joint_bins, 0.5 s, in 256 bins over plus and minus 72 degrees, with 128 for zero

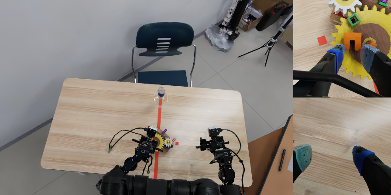R joints -13 43 5 101 41 9 -46, 299 -251 151, 62 16 -77, 24 -97 0, 50. L joints -5 -17 41 105 -12 27 63, 267 45 109, 51 -14 -85, -27 -96 0, 21. Camera -28 50 1249, 44 3 -90, 9 -100 1

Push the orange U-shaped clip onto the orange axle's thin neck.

128 128 128 128 128 128 128 137 129 126 128 127 123 120 122 0
